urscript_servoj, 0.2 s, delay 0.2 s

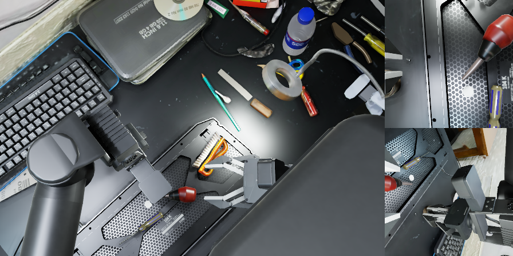R joints 38 -45 38 -136 -8 15 -10, 191 -22 135, 62 64 -45, 72 -70 -1, 55. L joints -37 23 -60 -85 -52 -44 -85, 355 58 56, 0 1 -100, 6 100 1, 16. Camera 174 45 879, 16 -15 -98, -68 -73 0
servoj([0.6597, -0.7936, 0.6584, -2.3804, -0.1453, 0.2649, -0.1734]) # right
rq_move(125) # right
servoj([-0.6436, 0.4089, -1.0440, -1.4904, -0.9134, -0.7752, -1.4874]) # left
rq_move(216) # left

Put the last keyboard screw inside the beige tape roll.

rq_move(123) # right
servoj([-0.6238, 0.4014, -1.0471, -1.5062, -0.9250, -0.7614, -1.4859]) # left
rq_move(213) # left
